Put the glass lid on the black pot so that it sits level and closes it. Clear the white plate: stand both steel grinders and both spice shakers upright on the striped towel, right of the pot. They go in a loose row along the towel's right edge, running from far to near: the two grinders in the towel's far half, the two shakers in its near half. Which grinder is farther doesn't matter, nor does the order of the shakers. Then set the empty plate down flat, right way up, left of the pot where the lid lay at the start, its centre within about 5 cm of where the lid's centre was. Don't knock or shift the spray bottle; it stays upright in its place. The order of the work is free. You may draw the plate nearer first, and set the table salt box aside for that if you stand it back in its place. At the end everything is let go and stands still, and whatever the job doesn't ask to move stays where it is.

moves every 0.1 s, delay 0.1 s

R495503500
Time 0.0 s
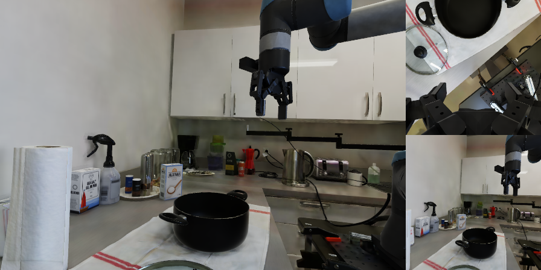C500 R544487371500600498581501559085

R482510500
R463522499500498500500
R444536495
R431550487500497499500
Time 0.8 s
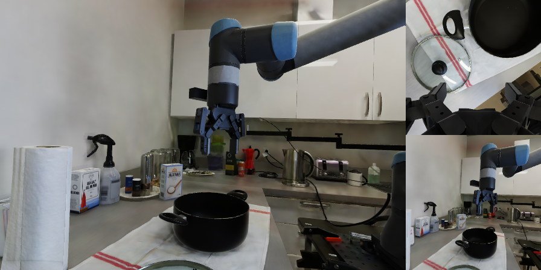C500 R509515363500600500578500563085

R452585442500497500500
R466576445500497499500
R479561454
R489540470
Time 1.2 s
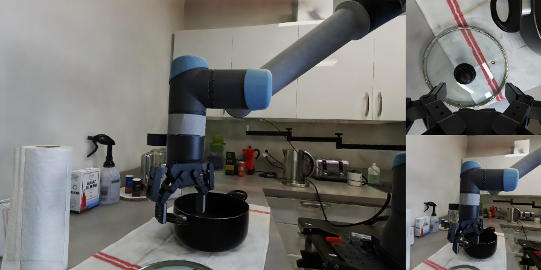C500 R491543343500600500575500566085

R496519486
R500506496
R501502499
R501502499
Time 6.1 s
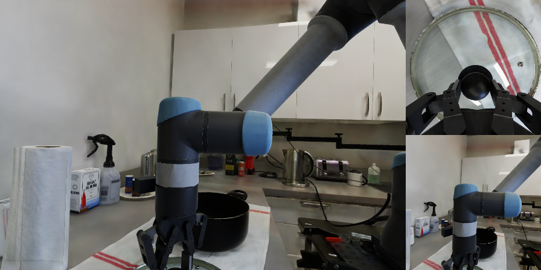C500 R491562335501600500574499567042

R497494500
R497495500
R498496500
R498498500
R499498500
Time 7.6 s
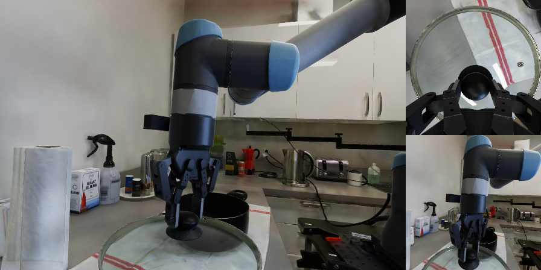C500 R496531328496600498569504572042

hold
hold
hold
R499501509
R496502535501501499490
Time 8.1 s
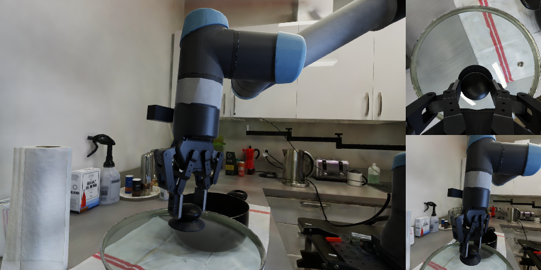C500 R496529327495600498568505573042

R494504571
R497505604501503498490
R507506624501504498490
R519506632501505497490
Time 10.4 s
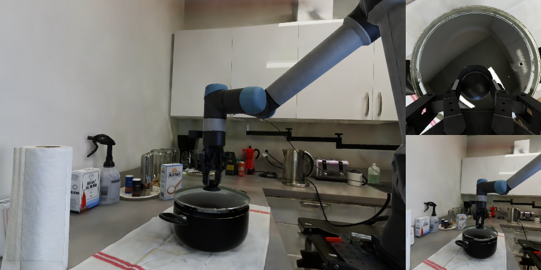C500 R510537407500600500574500567042

R501507500
R501506500
R502506500
R501506500
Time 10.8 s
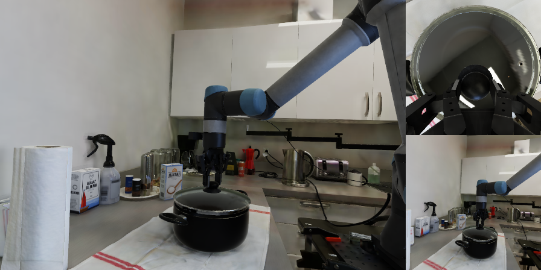C500 R510538407500600500574500567042

R501506500
R501505500
R501505500
R501506500
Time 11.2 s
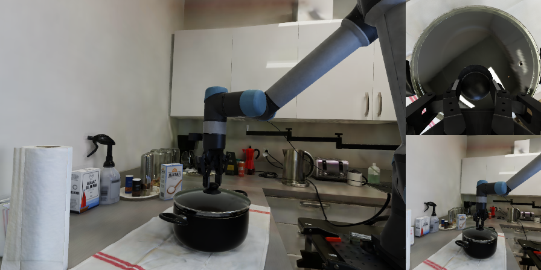C500 R510539407500600500574500567042

R501506500
R501506499
R501505500
R501506500
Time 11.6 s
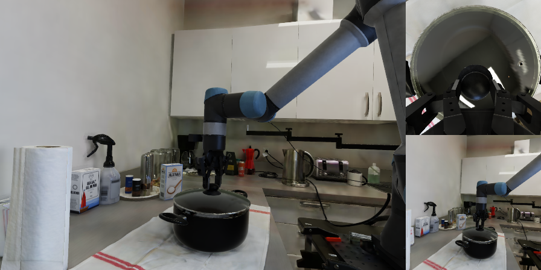C500 R510540407500600500574500567042

R501505500
R501504500
R501503499
R501503499
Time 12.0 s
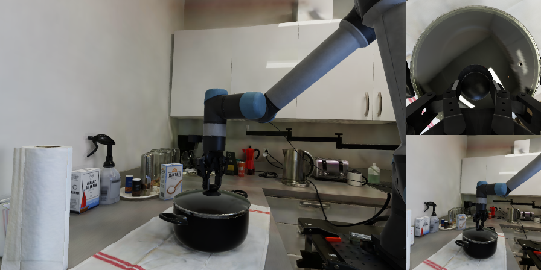C500 R510540407500600500574500567042

R501502500
hold
R501501500500501500540
R501501500500501500540
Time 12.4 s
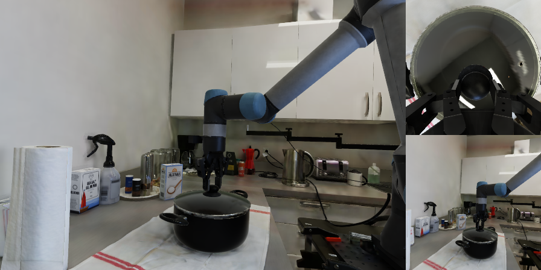C500 R511541407500600500574500567042

R500500500500500500540
R500500500500500500534
R500500500500500500523
R500500500500500500511
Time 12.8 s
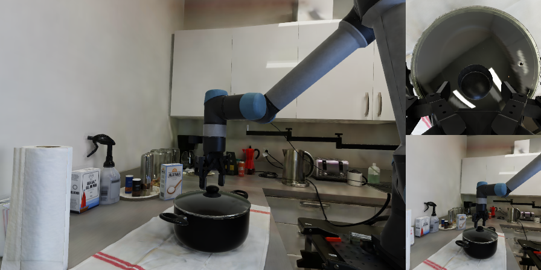C500 R511541407500600500575500567079

hold
hold
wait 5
R500494500
R500488500
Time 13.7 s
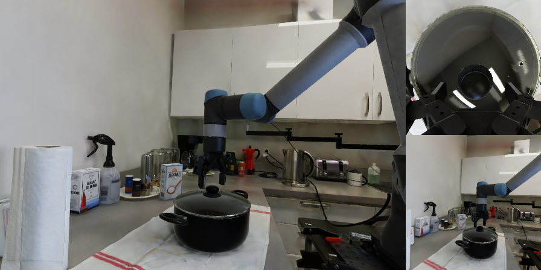C500 R511541407500600500574500567085

R500483500
R500482500
R500481500
R499487500
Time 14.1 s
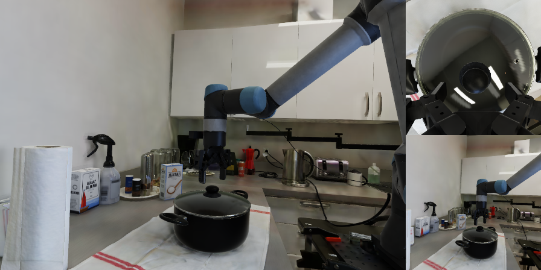C500 R511536407501600500574500567085

R499493501
hold
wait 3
R495498505501500501500
R482495518503500503500
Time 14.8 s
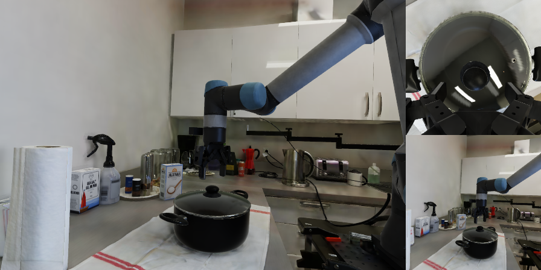C500 R511534407500600500574500567085

R463491537506501505500
R444488556508501508500
R430486571511501510500
R421485583513500512500
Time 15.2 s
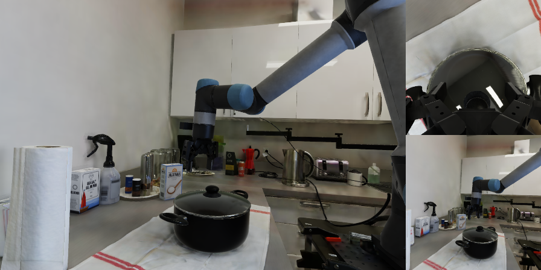C500 R496530421493599508575500566085

R417485590515501513500
R417487593515501513500
R420489592515501513500
R427492587515501513500
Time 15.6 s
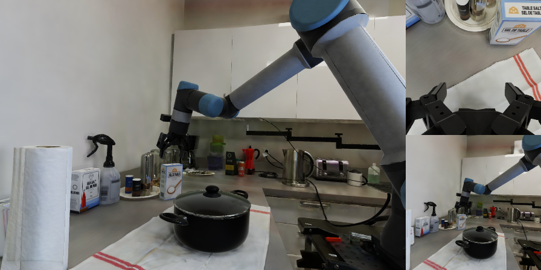C500 R466523453477594526575500566085

R436495580514501513500
R447498569513502511500
R458500557511502509500
R470501542508501506500
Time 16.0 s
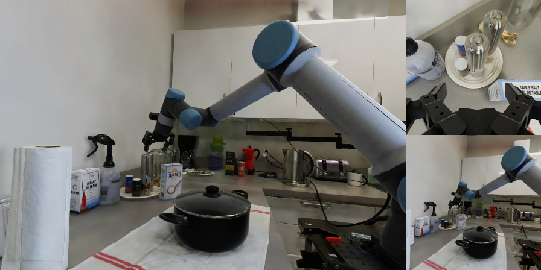C500 R444520481464583542576500565085

R483503526505501504500
R493504512
R499505503
R500504501
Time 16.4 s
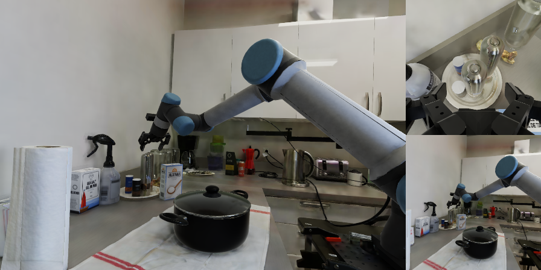C500 R437520490460578548577500564085

R500504500
R500504500
R501504500
R501503500
R500502500
hold
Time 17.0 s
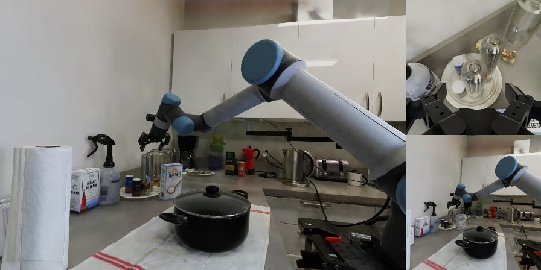C500 R438520490461578548577500564085

hold
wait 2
R498505502
R495510505
R492513507
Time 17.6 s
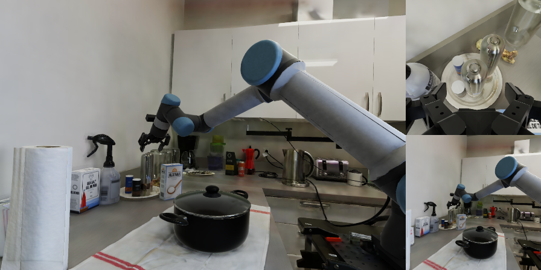C500 R437522491461578548577500564085

R492512508
R492512508501500501500
R495508505
R495508506
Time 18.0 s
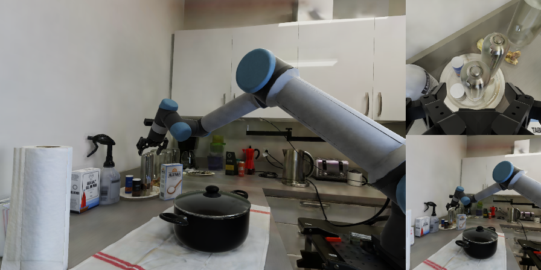C500 R434526493460578548577500564085

R495508506
R493511508
R494510507
R495509507
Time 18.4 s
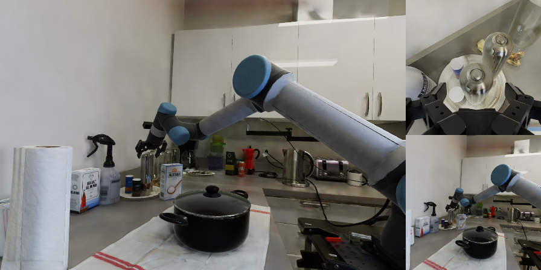C500 R433530495460578549577500564085

R496509507
R496508506
R497506505
R497505504
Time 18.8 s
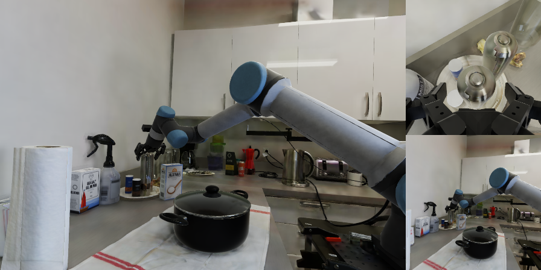C500 R431533497460578549577500563085

R497505504
R497504503
R499501502
hold
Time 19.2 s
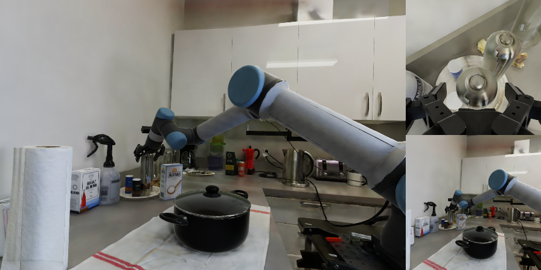C500 R430535498460578549577500563085

hold
hold
R500499500500499500460
R500500500500499500460
R500500500500500500460
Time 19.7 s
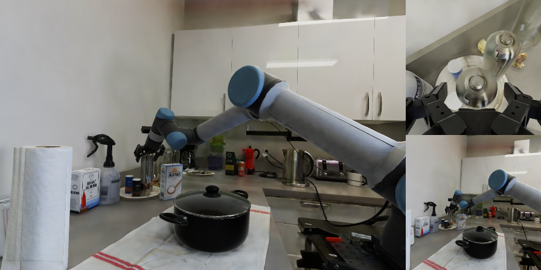C500 R430535498460578548577500564075

R500499501500500500460
R500499500500500500460
R499499500500500500460
R500499500500500500460
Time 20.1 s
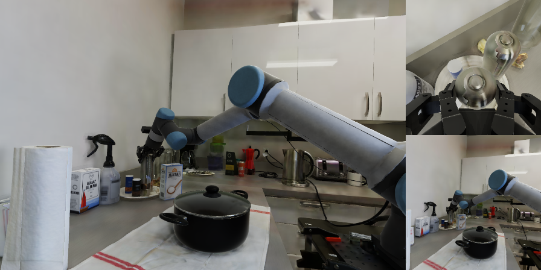C500 R430535499460578548577500564051

R500499500500500500460
hold
hold
hold
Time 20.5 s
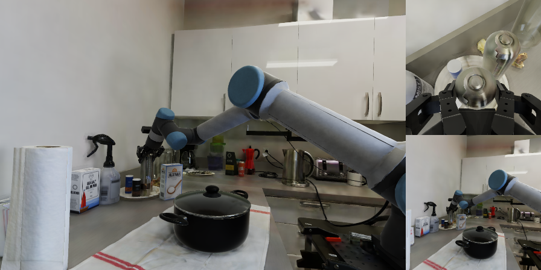C500 R430535499460578548577500564051

hold
R501494502
R503489504
R505484505
R505483506
R503487504
R501492503
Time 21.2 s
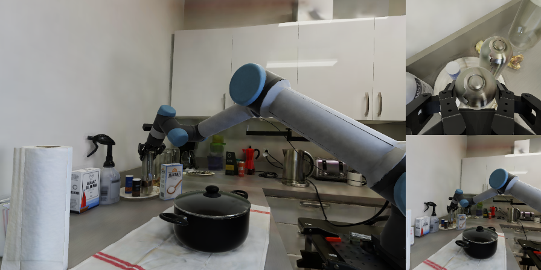C500 R432531500460578548577500564051

R500494501
R500494501
R500495501
R500495501
R500496501
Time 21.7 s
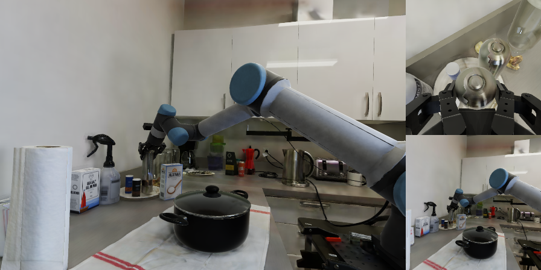C500 R432530500460578548577500564051

R500497501
R500498501
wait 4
R502498497
R507495486
R515491472499500499490
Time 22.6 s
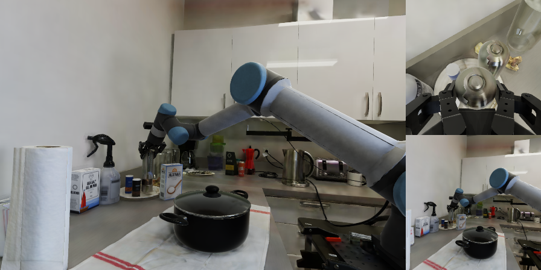C500 R432529500460578548577500564051

R523489457
R531488446498499498490
R537489439498499498490
R540491438497499498490
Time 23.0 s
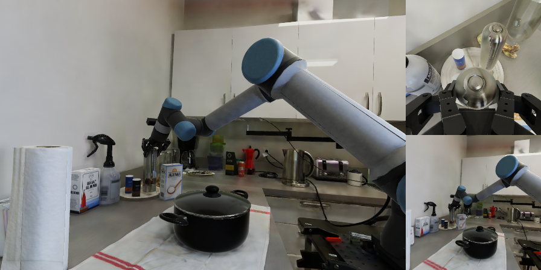C500 R441525485461579547577500564051

R538494443
R533497452498500499490
R522499468
R510501484
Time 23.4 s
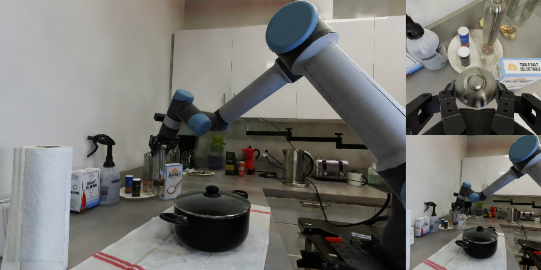C500 R454522466462581545576501565051

R502503494
R500503497
R500503497
R500503498
R500503498
R500503498
R500503499
R500502499
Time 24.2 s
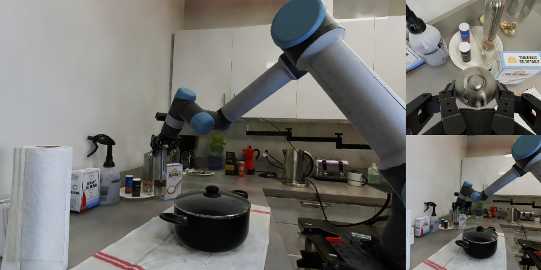C500 R456522464462581544576501565051

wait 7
R512505509
R544512530
R587520553501500501490
R621521563502501502490
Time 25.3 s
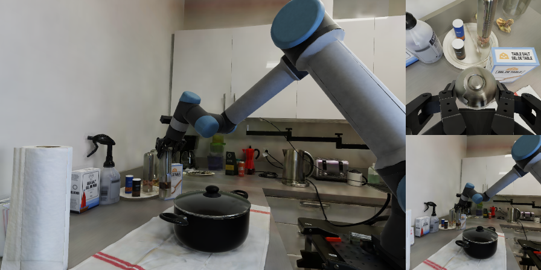C500 R465525469462581544576501565051

R631519554504501503490
R617513536504501503490
R581506519504500502490
R538499508
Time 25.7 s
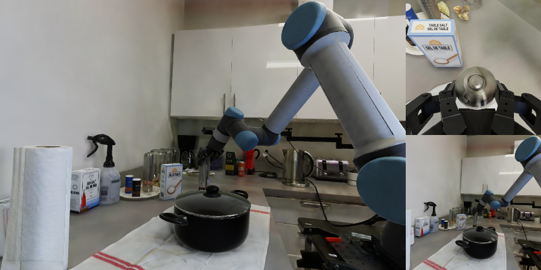C500 R508534486461579547577500564051

R509496503
R500495502
R500495502
R500495502
R500495502
R500496501
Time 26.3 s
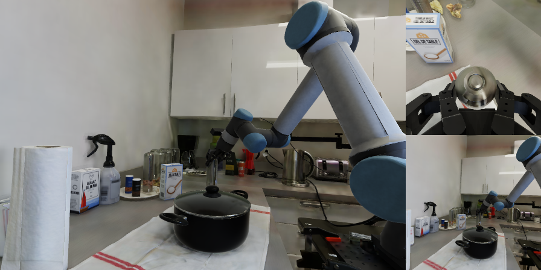C500 R514534487460578548577500564051

R500497501
R500498501
hold
hold
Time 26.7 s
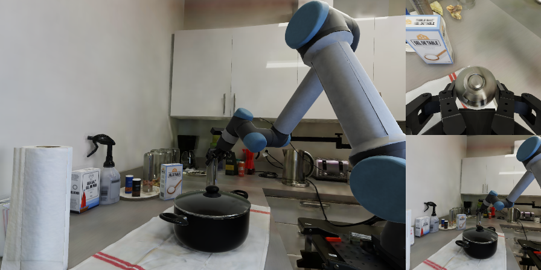C500 R514533487460578548577500564051

R500502500
R500505500
R500507500
R500510500
R500508499
R501507499
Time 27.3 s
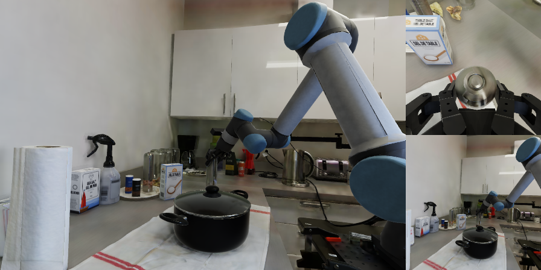C500 R513534488460577549577500564051

R501505498499500500534
R501505498499500500534
R500505498499500500534
R501505499499500499526
